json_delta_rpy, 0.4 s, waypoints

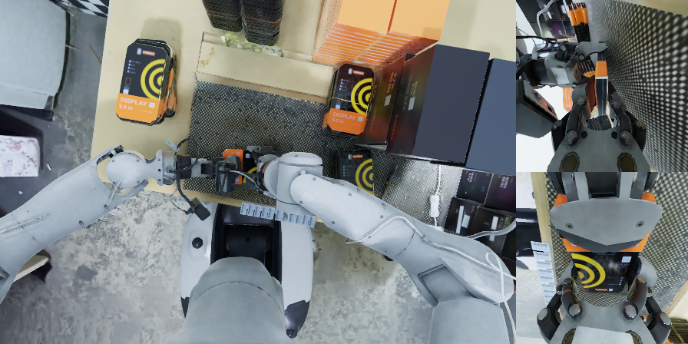R 294 -25 25, 2 34 -94, 100 -2 1, 93. L 295 24 53, 0 -93 -37, 1 37 -93, 14. Camera 358 -30 717, -11 0 -99, 2 -100 0

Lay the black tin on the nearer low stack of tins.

{"right": {"position": {"x": 0.2, "y": 1.3, "z": 0.1}, "rotation": {"roll": 1.5, "pitch": 0.0, "yaw": 0.4}, "grip": 0.62}, "left": {"position": {"x": -0.6, "y": 0.2, "z": 0.0}, "rotation": {"roll": -1.1, "pitch": 0.0, "yaw": -0.8}, "grip": 0.33}}
